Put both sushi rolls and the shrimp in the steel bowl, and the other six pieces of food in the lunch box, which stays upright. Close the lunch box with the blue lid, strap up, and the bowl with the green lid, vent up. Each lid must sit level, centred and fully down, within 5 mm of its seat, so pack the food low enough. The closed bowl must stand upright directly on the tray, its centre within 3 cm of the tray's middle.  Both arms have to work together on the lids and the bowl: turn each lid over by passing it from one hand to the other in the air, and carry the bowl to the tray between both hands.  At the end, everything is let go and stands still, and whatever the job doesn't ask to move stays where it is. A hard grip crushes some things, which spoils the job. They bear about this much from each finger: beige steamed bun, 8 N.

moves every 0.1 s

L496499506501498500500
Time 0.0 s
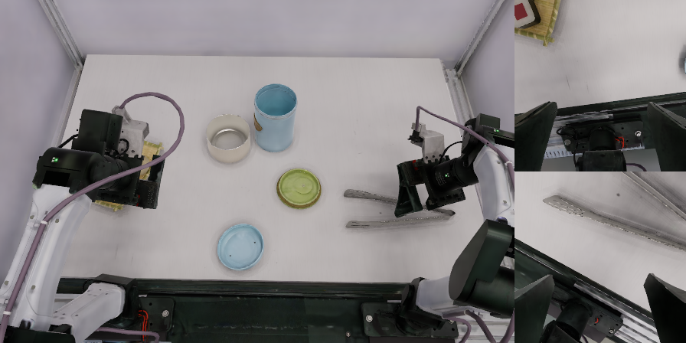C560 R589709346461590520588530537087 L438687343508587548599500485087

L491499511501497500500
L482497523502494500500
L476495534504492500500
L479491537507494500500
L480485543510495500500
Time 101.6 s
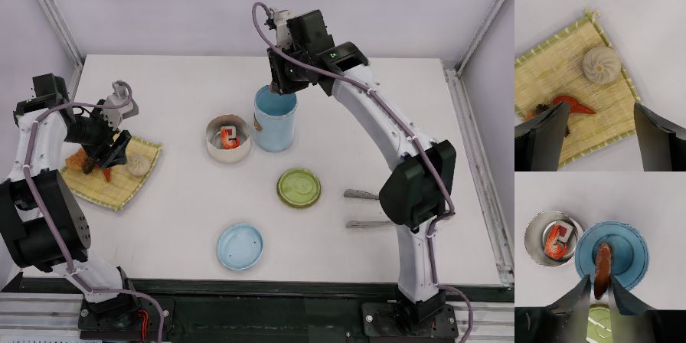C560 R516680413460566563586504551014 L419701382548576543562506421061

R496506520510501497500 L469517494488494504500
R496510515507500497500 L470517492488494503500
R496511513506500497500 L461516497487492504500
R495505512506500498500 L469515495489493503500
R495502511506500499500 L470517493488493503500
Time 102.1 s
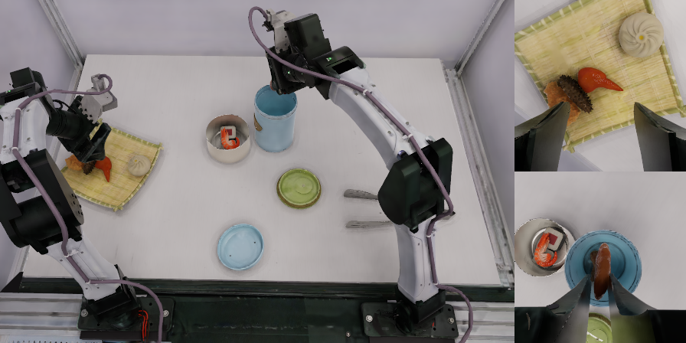C560 R516682416462564566586499551014 L405704386539581543569505427061

R495503509504500500500 L471516492487494503500
R496504508503500500500 L464516496487493503500
R496503507503500500500 L470516494488493502500
R496502507503500500500 L475517490488494501500
R496503507 L482515488488495501500
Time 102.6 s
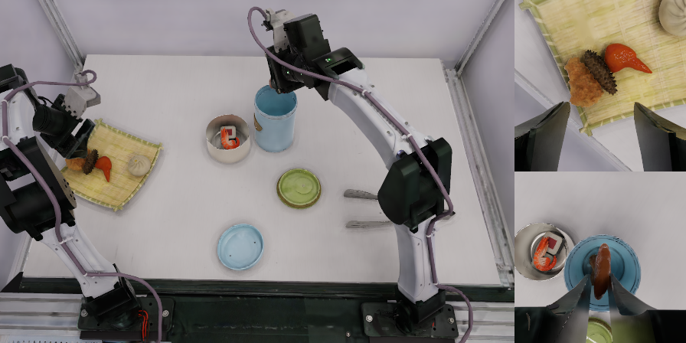C560 R516682417462563568586498551014 L393706389532585541574505433061

R497503505 L482512491489495501500
R498502503 L483513491489495500500
L486514488489495499500
R500498500 L491513487490496499500
R500498499 L495512486490497499500
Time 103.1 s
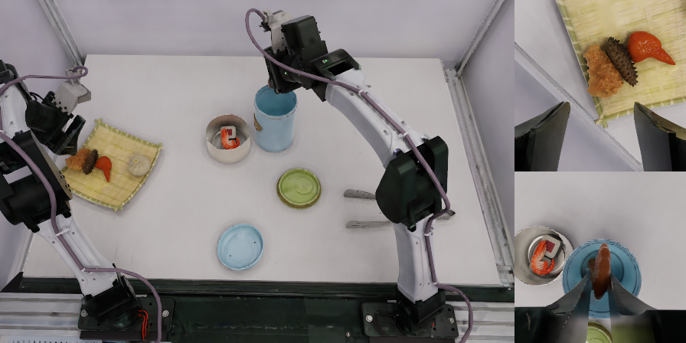C560 R515683418462562568586497551014 L386707391527588539576505436061

R500498499 L496511487490497498500
R500498499 L495511488491497498500
R500498499 L494512488491496498500
R501498499 L495513486491496498500
R501498499 L499512486491497498500
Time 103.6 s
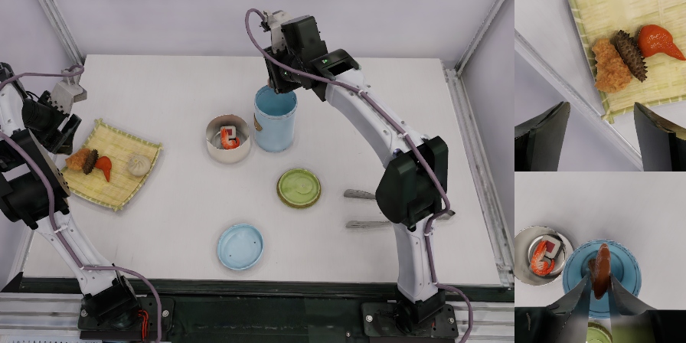C560 R515683418462562568586497551014 L383708392525589539577505437061

R501498499 L501511486491498497500
L504510486492498497500
L504510486492498497500
L504510486492498497500
L504510486492498497500
